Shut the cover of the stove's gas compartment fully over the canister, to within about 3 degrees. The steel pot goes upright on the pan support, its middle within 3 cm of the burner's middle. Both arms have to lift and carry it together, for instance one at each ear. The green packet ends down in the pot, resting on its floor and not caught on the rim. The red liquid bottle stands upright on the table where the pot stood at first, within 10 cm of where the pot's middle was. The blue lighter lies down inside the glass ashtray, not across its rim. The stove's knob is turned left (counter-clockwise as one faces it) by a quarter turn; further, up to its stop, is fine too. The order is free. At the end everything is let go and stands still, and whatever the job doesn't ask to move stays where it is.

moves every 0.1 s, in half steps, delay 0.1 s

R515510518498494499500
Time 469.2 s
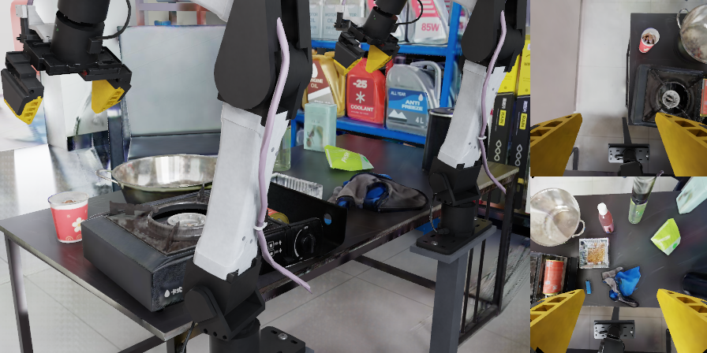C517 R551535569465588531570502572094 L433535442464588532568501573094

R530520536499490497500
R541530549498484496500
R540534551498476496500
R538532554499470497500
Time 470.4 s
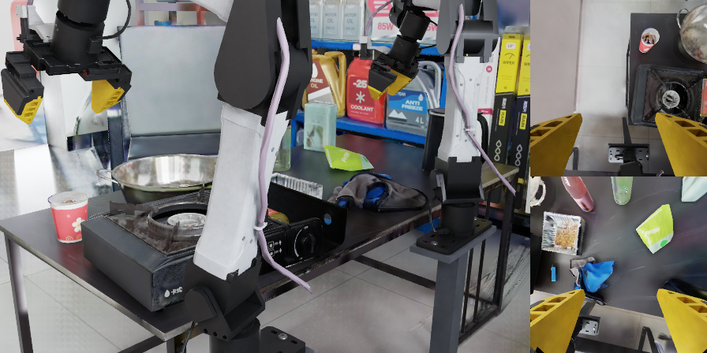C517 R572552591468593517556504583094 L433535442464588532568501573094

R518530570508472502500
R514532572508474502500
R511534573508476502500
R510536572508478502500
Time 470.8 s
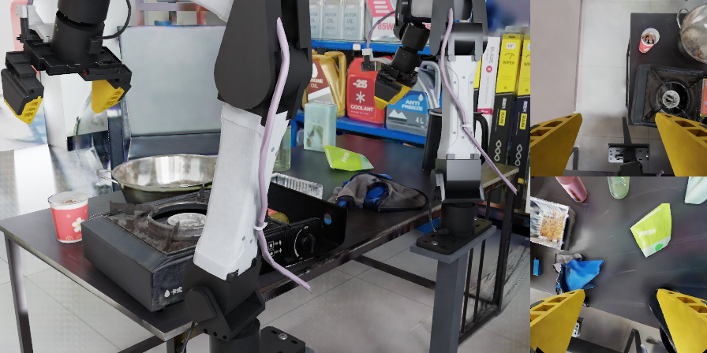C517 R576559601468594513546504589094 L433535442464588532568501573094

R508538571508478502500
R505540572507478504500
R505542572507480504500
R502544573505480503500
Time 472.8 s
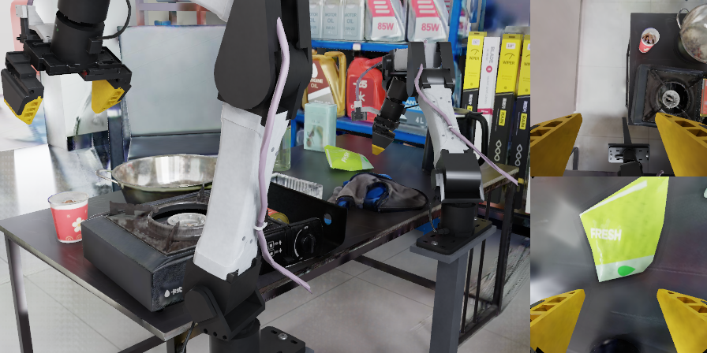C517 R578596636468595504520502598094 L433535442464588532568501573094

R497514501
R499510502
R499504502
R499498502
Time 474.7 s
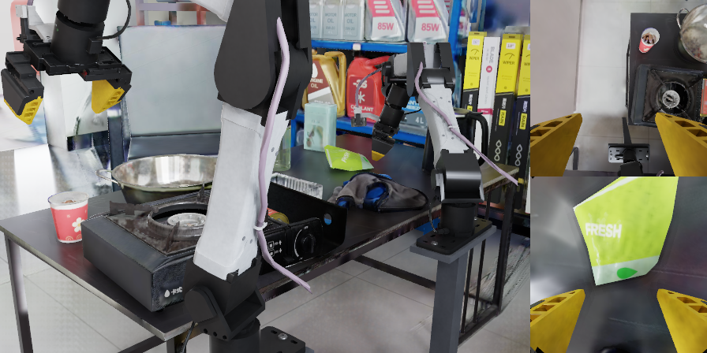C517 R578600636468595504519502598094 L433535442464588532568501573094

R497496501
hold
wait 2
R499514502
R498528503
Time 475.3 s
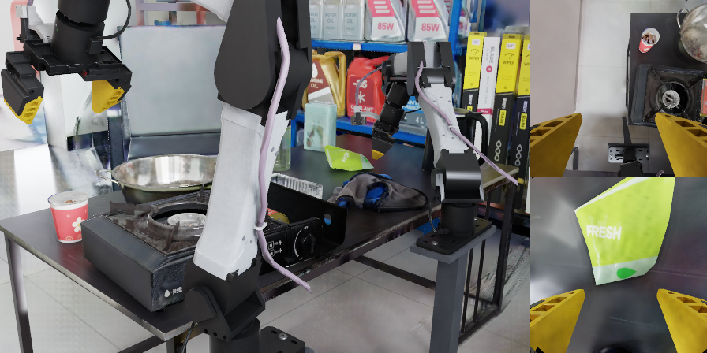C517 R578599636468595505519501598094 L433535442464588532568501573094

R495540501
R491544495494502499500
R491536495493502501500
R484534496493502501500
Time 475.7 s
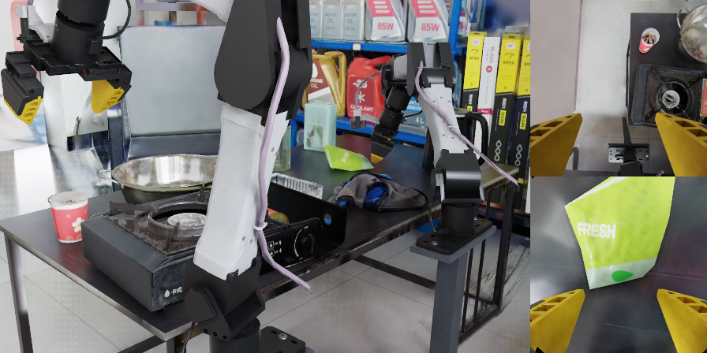C517 R578601638468594507519499598094 L433535442464588532568501573094

R480534495493502501500
R478538494493502501500
R476540493491502500500
R476538493489502499500
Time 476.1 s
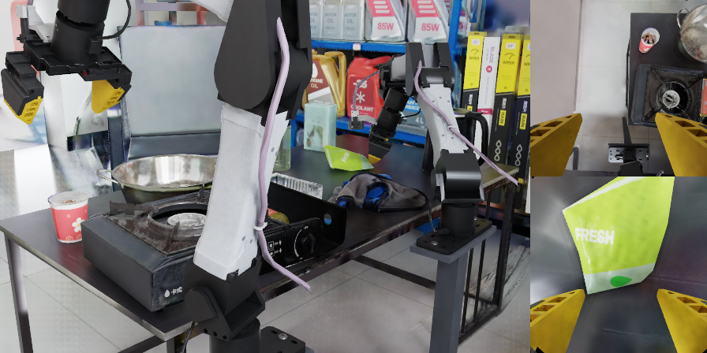C517 R576602639467594508518498598094 L433535442464588532568501573094

R476538493491502500500
R482538495491502500500
R489538496491504500500
R494538494489504499500
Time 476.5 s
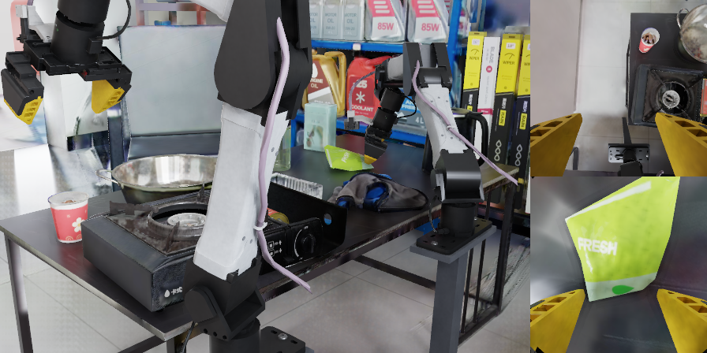C517 R573602639467594508518498598094 L433535442464588532568501573094

R494538494489504499500
R494538494489502499500
R494538494491502500500
R496534495492502498500
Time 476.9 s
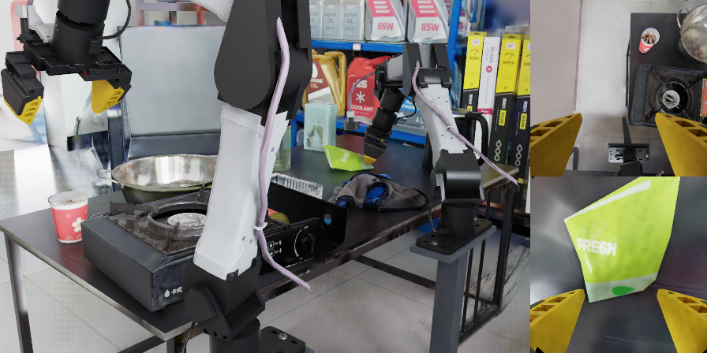C517 R573602639467594508519498598094 L433535442464588532568501573094

R499526495494502499500
R499516497
R501508498
R503506499
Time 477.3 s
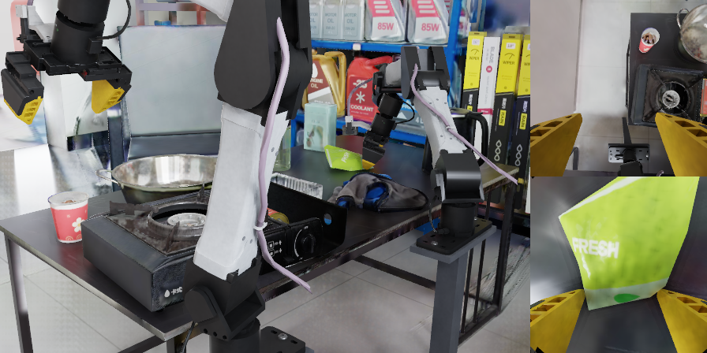C517 R572606638467594505519502598094 L433535442464588532568501573094

R503504499
R503504499
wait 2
R503502499500500500460
R503502499498500499460
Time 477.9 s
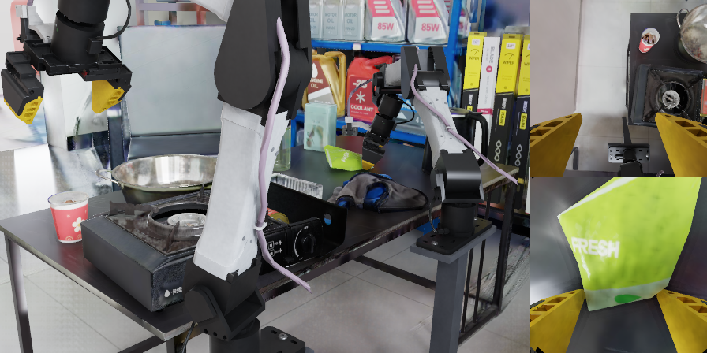C517 R572606638467594505520502598089 L433535442464588532568501573094

R501502498498500499460
R501502498498500499460
R501502498498500499460
hold
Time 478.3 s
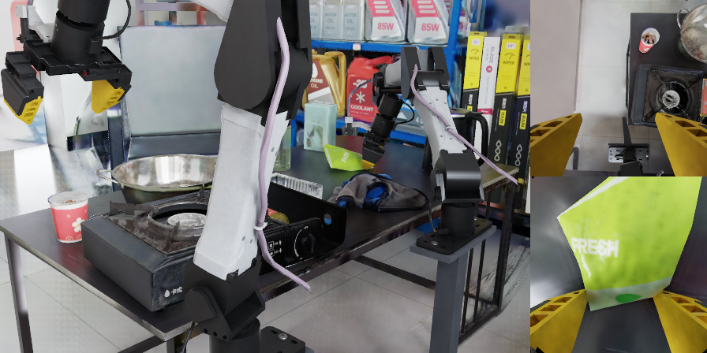C517 R572606638467594505520502598083 L433535442464588532568501573094

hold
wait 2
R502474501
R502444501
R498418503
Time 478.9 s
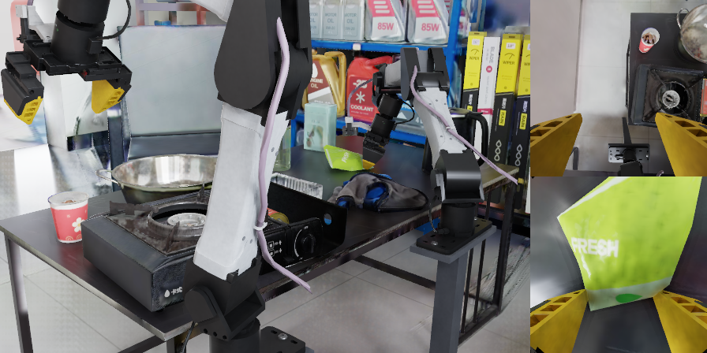C517 R573606637468595502520505598083 L433535442464588532568501573094

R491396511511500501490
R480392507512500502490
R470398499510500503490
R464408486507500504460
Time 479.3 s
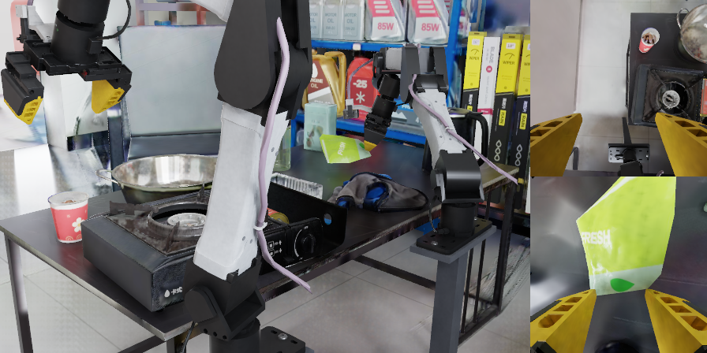C517 R573594636469595502520504598063 L433535442464588532568501573094

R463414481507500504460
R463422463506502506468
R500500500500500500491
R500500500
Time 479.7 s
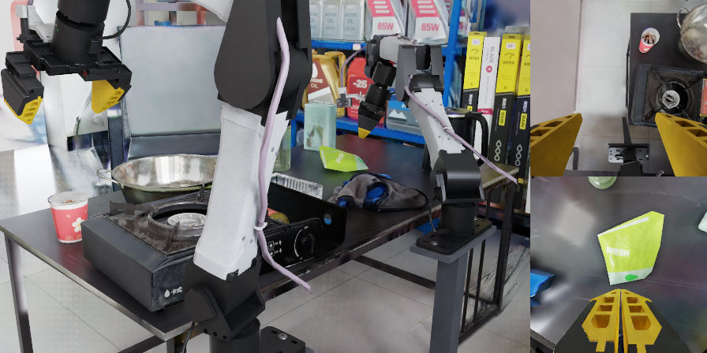C517 R567585632469595500518506598000 L433535442464588532568501573094

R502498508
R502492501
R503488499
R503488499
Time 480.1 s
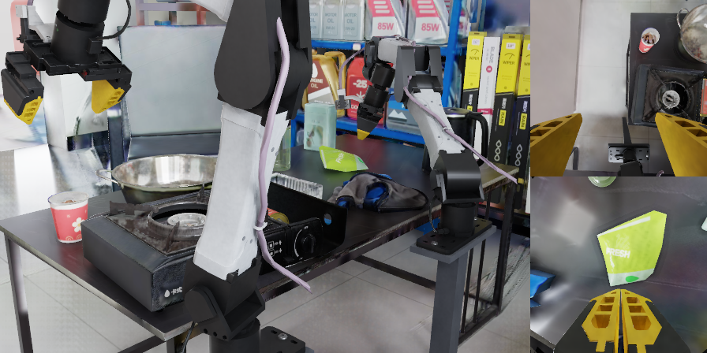C517 R567587633470595499518506598000 L433535442464588532568501573094

R514504503503500502540
R523520508507500504540
R530524508509500505540
R538508506510498506540
R536490509517498507540
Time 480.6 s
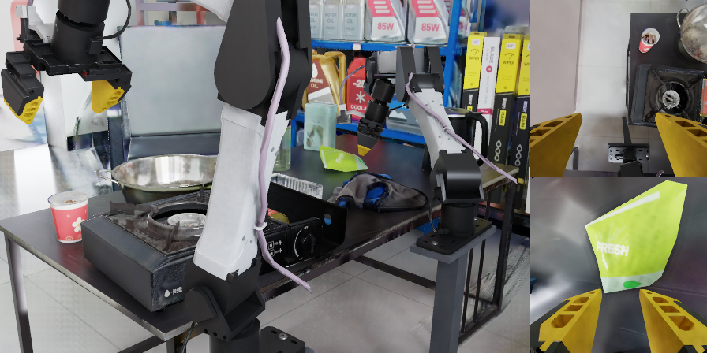C517 R569598633471596497519509598058 L433535442464588532568501573094

R527480513518496508527
R514470508516496509511
R503472506514496508500
R497472505514496508500
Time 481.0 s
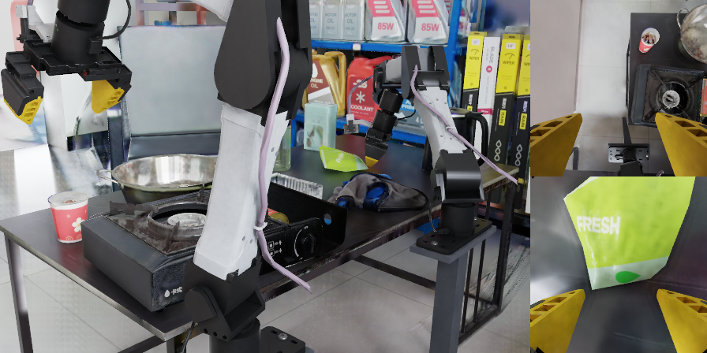C517 R574604635470595500519506598094 L433535442464588532568501573094

R497470505512498507500
R497460505512498507500
R496462507512498507500
R494468506509498508500
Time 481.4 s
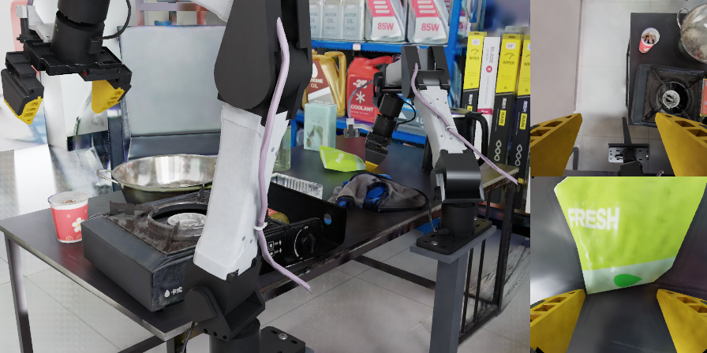C517 R574607635470595501518505598094 L433535442464588532568501573094

R493472505509498508500
R491478504509498508500
R492482502508498507500
R492480498506498506500
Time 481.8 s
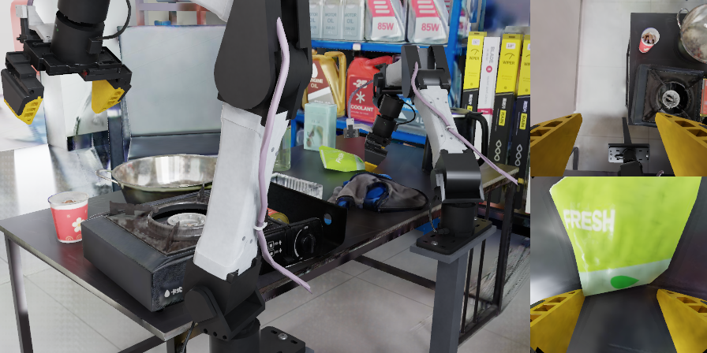C517 R574607636469595503518503598094 L433535442464588532568501573094

R495480497503498506500
R495480497503498506500
R495480497503498506500
R495480497503498506500
R495480497503498506500
R493480496504498505500
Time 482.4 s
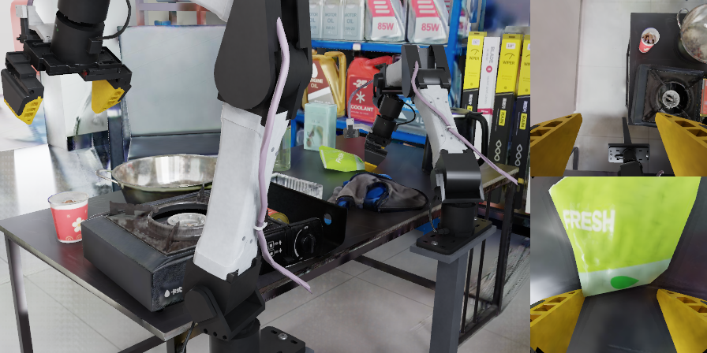C517 R574607636469595503518502598094 L433535442464588532568501573094

R496480500
R498482503
R499482506
R500482504
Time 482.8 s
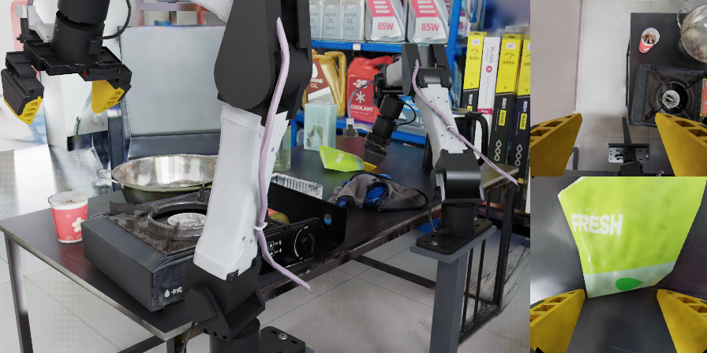C517 R573607635467594503517503598094 L433535442464588532568501573094

R501484505
R501492503
hold
hold
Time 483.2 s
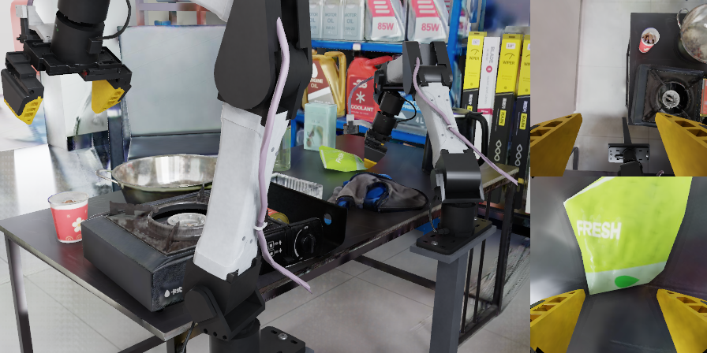C517 R573604635467594505517501599094 L433535442464588532568501573094

hold
hold
R495508501
R490512501
R493512501
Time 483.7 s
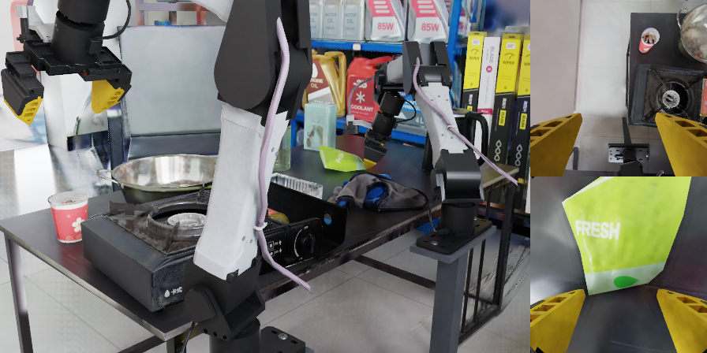C517 R573605636467594506517500599094 L433535442464588532568501573094

R489514499
R484514500496502500500
R482516499
R478516502
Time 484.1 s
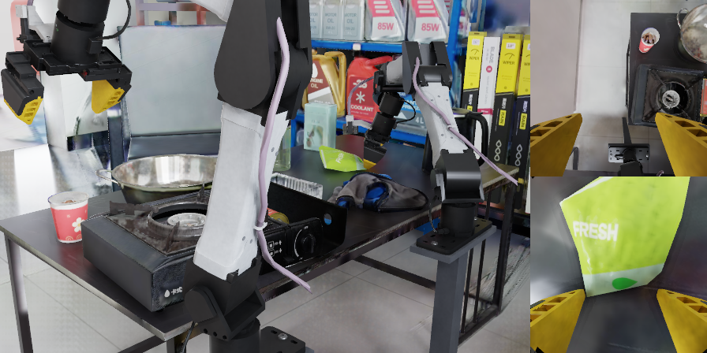C517 R572605636467594506517500599094 L433535442464588532568501573094

R477516503
R479516504
R483516506
R487516506
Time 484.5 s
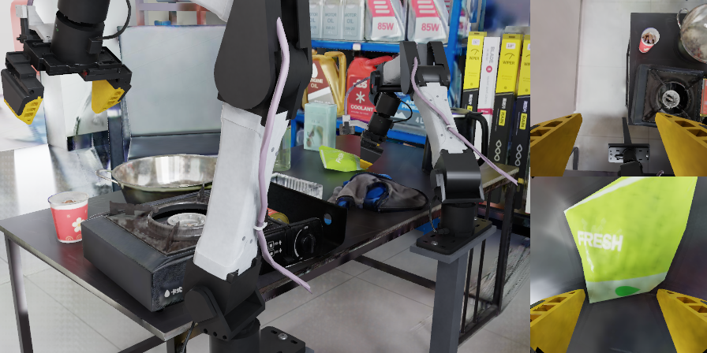C517 R570605636467594506516500599094 L433535442464588532568501573094

R492518507
R493520505
R493520505
R493520505
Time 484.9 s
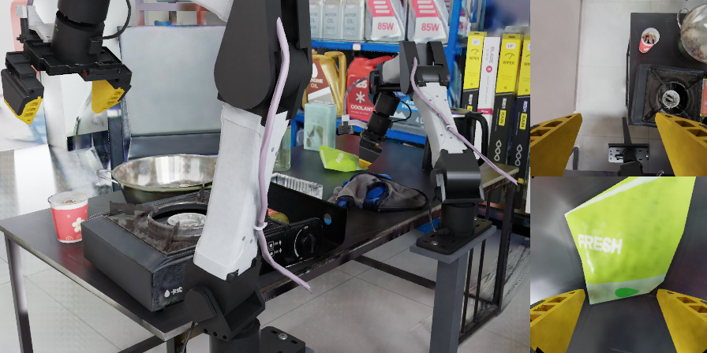C517 R569604636467594506516500599094 L433535442464588532568501573094

R495522501
R497522498494502499500
R499516497
R501510498
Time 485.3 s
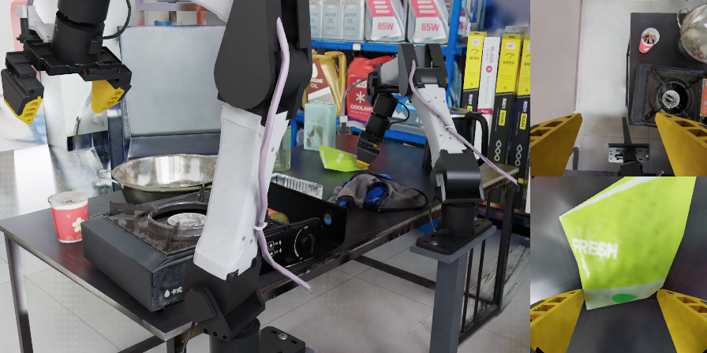C517 R568606637467594506518500598094 L433535442464588532568501573094

R502508497
R502506497
R502506497
R502506497
R501506498
R501504498
R501504498
hold
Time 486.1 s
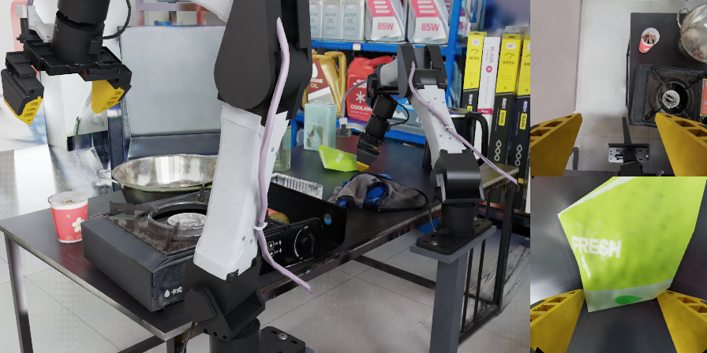C517 R568607636467594504518502598094 L433535442464588532568501573094

hold
hold
R502498501501500498460
R502498501501500498460
R502498501501500498460
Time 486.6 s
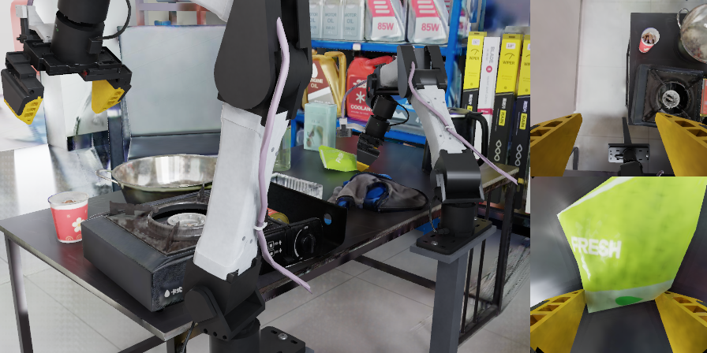C517 R568607636467594504518502598086 L433535442464588532568501573094

R502498501501500498460
R502498501500500500460
hold
hold
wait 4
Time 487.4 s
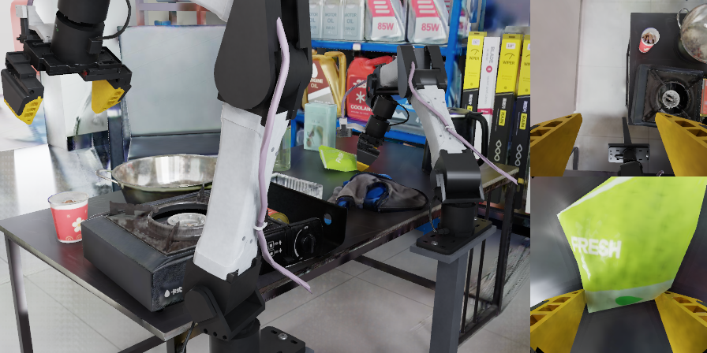C517 R568607637467594504518502598086 L433535442464588532568501573094

hold
hold
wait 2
R498472499
R498444499
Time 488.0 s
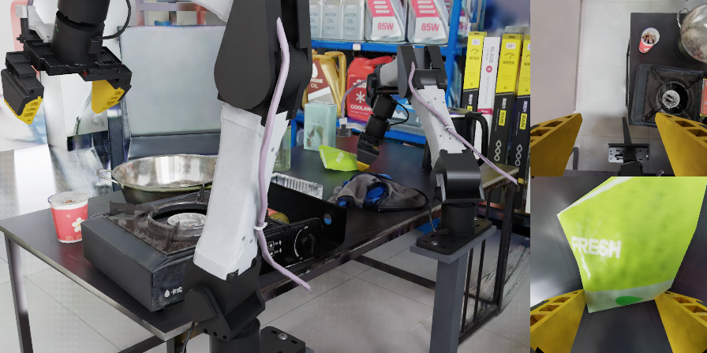C517 R569607637468595504518502598086 L433535442464588532568501573094

R495418501
R492408507508500502490
R482410499506500501490
R474410492
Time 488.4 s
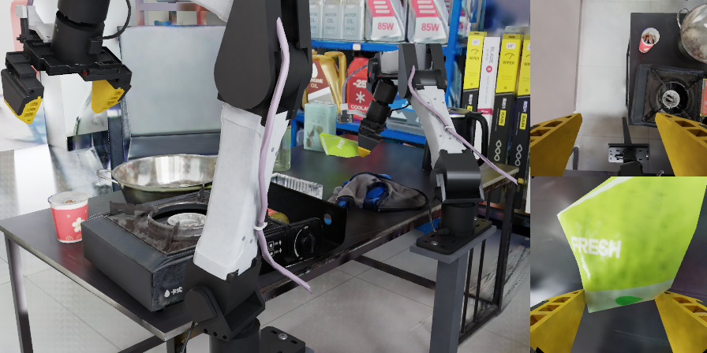C517 R569595636468595503518503598086 L433535442464588532568501573094

R466414483
R463420476
R465426460
R465416452509504505490
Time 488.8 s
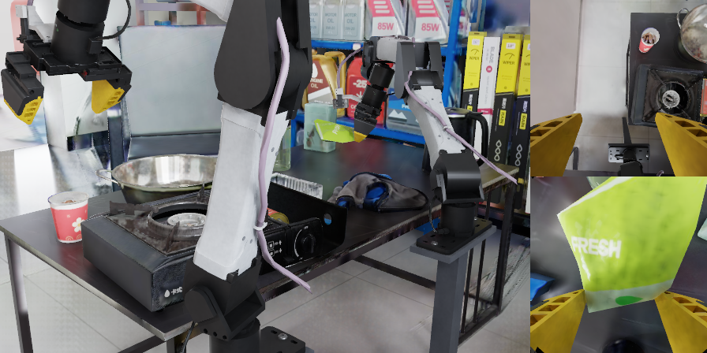C517 R565586633468595501517504599086 L433535442464588532568501573094

R467414433509504505490
R468416422510506506490
R468430415509506505490
R467444412506506506490
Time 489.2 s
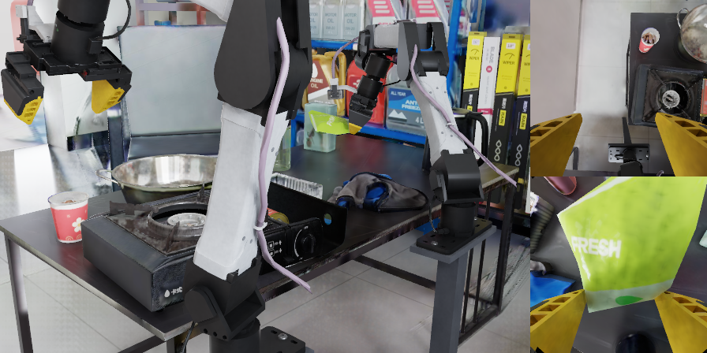C517 R559578622468595503517503598086 L433535442464588532568501573094

R468454411504506505490
R470456411504506505490
R467456412504506505490
R466456414504506505490
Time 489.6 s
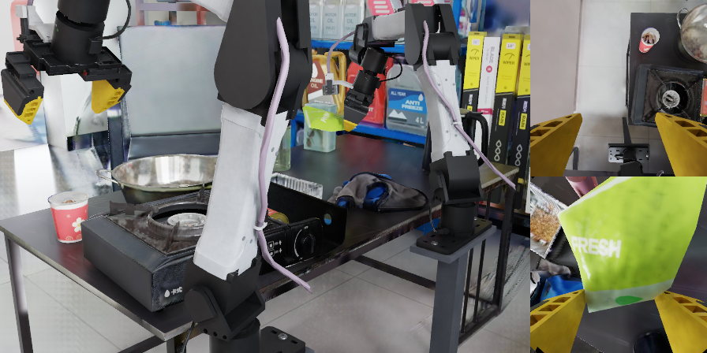C517 R555574611467594504518503598086 L433535442464588532568501573094

R463460415503508506490
R462464416503508506490
R459468419503508506490
R455470421504508505490
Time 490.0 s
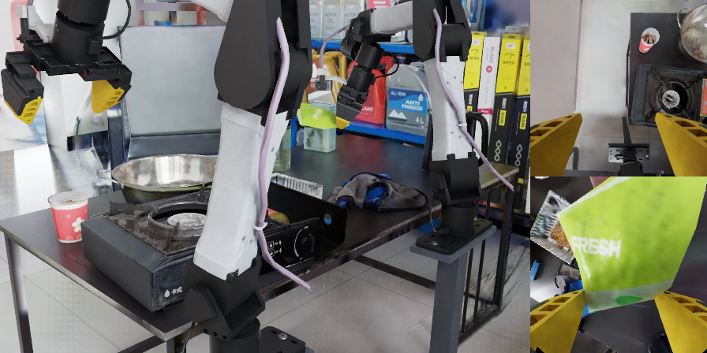C517 R547569596465594505519502598086 L433535442464588532568501573094

R451472424504510505490
R450474426503510506490
R449478427501512505490
R448480429501512505490
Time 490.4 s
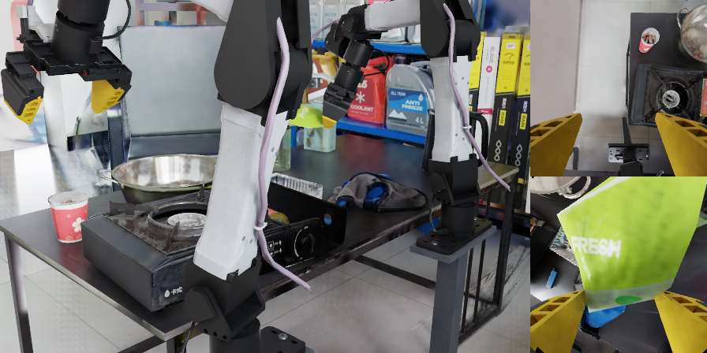C517 R538567585464593506519501598086 L433535442464588532568501573094

R445484434501512505490
R446484437501512505490
R444486441501512505490
R442486444501514505490
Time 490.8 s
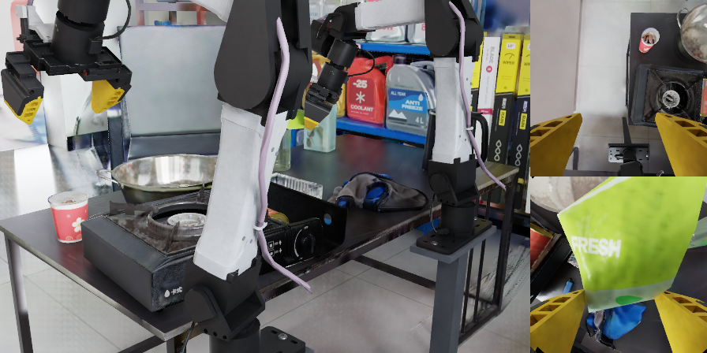C517 R528566576462592507520501598086 L433535442464588532568501573094

R442488449501514505490
R440488452501514505490
R438492460503514506490
R432494466503514506490
